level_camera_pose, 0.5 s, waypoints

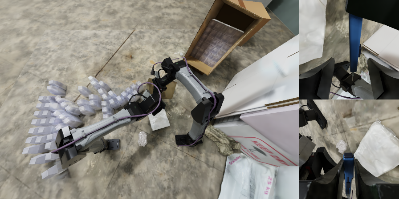R 47 550 248, -69 68 -24, 54 71 45, 18. L 100 561 163, 53 72 44, 58 -69 43, 60. Camera 742, 2 93 36, 100 -3 0
R512638312431568476554571545018 L525640291553572544558431543060

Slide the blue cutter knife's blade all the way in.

R512637312431568476554571545000 L525640291553572545558430542056
